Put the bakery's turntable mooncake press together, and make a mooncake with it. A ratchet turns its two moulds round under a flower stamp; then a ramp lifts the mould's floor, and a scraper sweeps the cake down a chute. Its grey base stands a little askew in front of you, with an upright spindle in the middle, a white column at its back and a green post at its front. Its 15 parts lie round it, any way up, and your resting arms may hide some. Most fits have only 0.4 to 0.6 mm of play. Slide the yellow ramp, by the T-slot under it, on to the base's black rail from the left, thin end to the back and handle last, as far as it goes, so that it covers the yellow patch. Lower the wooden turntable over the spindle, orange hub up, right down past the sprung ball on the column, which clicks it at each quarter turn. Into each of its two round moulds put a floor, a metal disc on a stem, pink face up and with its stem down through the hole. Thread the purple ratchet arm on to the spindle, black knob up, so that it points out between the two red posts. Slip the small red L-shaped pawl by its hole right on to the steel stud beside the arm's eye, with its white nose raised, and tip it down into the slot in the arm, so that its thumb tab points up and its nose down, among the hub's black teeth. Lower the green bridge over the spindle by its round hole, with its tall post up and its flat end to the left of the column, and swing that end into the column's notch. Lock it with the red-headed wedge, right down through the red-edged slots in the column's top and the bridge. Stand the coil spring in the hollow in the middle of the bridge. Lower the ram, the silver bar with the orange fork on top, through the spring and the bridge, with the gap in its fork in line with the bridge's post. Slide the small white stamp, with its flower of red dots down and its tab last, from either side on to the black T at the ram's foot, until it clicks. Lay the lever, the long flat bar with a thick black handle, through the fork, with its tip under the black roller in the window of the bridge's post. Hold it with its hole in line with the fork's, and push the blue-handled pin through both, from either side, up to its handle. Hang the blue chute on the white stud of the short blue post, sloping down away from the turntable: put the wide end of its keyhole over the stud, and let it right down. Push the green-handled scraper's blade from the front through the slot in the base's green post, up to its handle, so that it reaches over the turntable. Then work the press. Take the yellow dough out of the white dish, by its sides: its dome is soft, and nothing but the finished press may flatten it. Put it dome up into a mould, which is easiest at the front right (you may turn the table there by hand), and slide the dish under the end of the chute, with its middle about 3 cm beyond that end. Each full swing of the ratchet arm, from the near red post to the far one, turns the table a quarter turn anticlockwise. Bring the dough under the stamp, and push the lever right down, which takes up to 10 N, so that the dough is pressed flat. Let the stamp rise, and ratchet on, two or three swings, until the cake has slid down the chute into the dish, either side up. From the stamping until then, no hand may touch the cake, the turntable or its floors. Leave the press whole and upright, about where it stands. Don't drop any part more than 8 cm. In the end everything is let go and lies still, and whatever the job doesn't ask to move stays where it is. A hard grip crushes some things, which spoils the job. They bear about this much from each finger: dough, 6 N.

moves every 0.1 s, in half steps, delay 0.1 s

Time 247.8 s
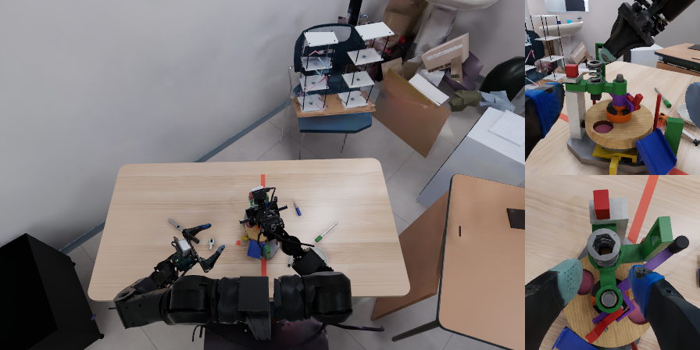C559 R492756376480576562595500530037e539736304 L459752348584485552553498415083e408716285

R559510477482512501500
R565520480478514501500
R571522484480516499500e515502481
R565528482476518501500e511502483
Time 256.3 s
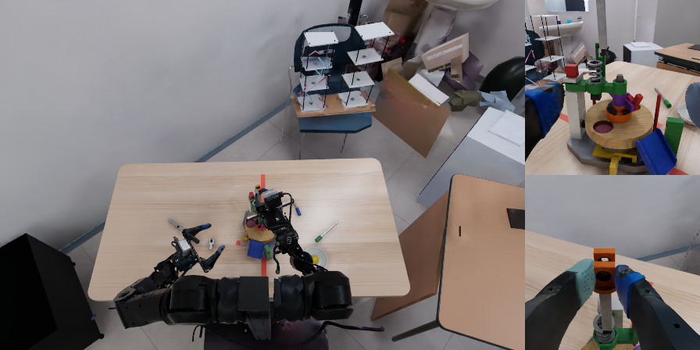C559 R491728380462523589592504539016e541739290 L459752348584485552553498415083e408716285

R490504503506498498490
R490512503506498498490
R492512504
R494510500
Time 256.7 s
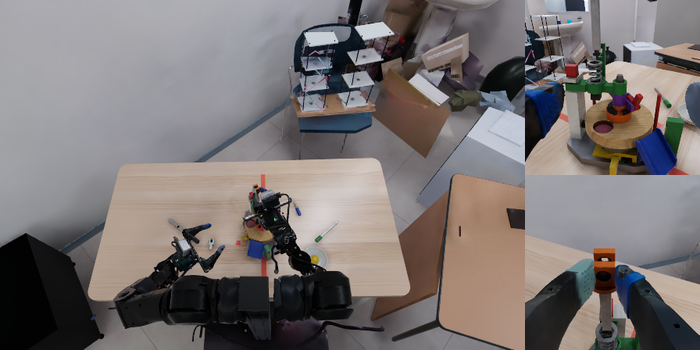C559 R489728381461519590592502540016e541739290 L459752348584485552553498415083e408716285

R496504500e508498504
Re510498505
hold
R504498502
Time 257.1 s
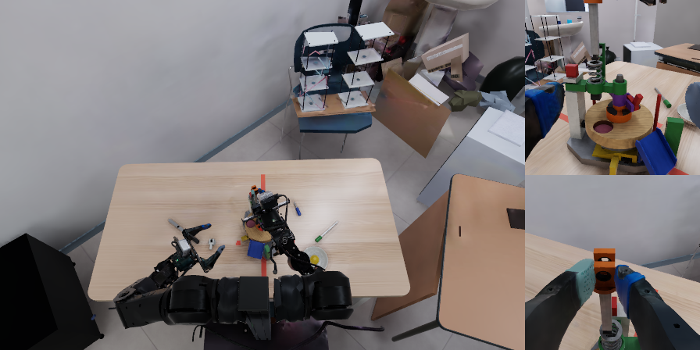C559 R488730381460519590591502540016e541739290 L459752348584485552553498415083e408716285

hold
hold
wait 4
R500504500502500500490
R500506500502498498490
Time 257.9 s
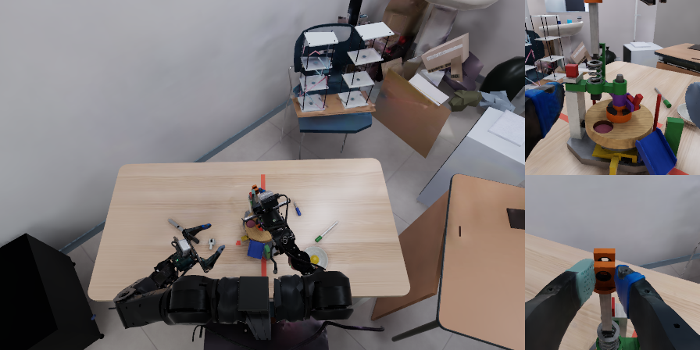C559 R489729381460518590592501540016e541739290 L459752348584485552553498415083e408716285

R500510500
R500506500
hold
hold
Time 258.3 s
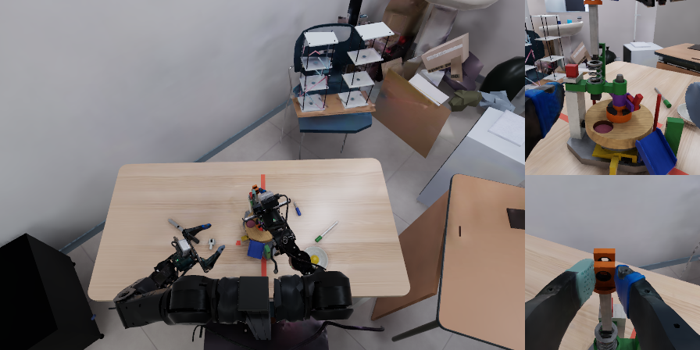C559 R489730381460518590591501540016e542739290 L459752348584485552553498415083e408716285

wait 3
R500508500
R502514500
R502514500
R500516498
R498518498
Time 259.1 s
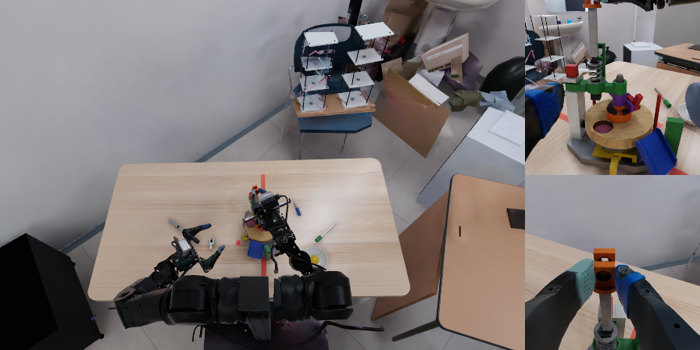C559 R489731382460517590591500541016e542739290 L459752348584485552553498415083e408716285

R498518498
R498516498
R498516496
R498516496
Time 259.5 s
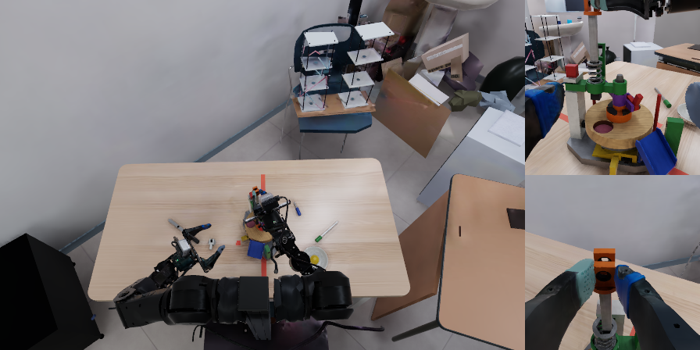C559 R489734382460517590591500540016e542739290 L459752348584485552553498415083e408716285

R498522496
R498524496
R498528496494500500490
R498532496492500500490
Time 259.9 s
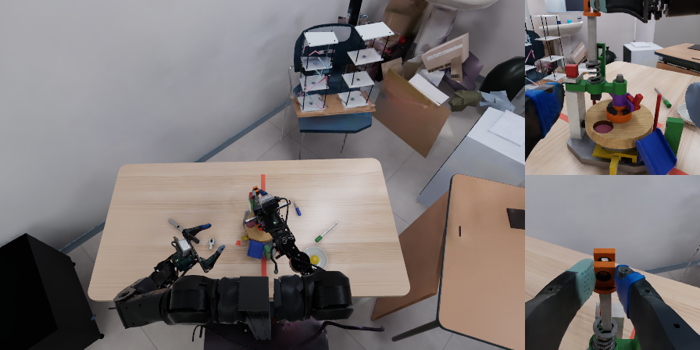C559 R489734382460514591591499540016e542739289 L459752348584485552553498415083e408716285

R496534494492500500490
R496532494492500500490
R496536494492498500490
R496538492492498500490
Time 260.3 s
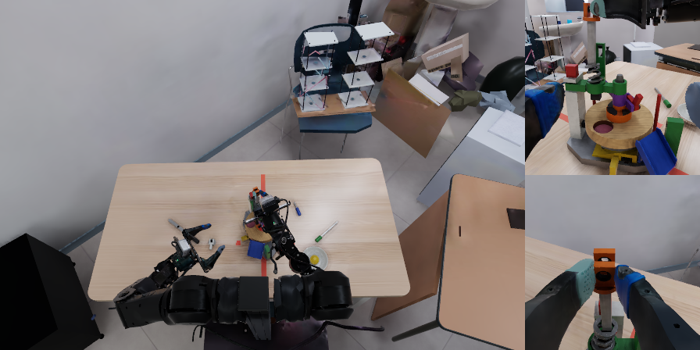C559 R489736382460513591592500540016e542739289 L459752348584485552553498415083e408716285

R498538492490500497490
R500500500500500500490
hold
R500504500
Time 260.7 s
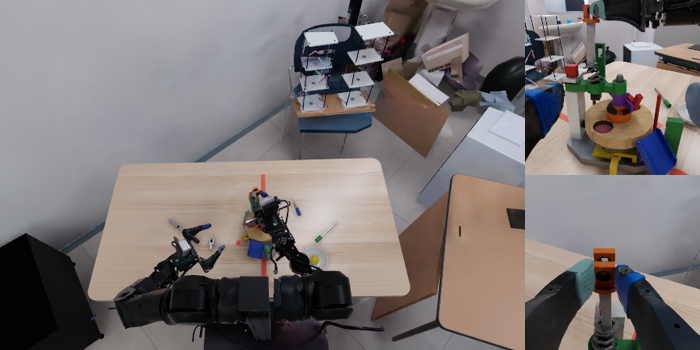C559 R489736382460511591591500540016e542739289 L459752348584485552553498415083e408716285

R500512498
R498512498
R500500498
R502484498
